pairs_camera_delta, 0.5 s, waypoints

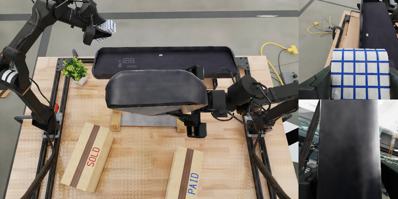R 54 7 582, -92 -1 -38, -2 -100 9, 53. L -160 -270 888, 87 19 46, 12 81 -57, 54. Camera 1015, 0 -41 -91

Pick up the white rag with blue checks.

R: position x=-12 y=-5 z=+12 rotation rx=-34.9 ry=+2.9 rz=+2.7 grip=-13 | L: position x=-24 y=+9 z=-9 rotation rx=-1.5 ry=+1.3 rz=+0.2 grip=-14
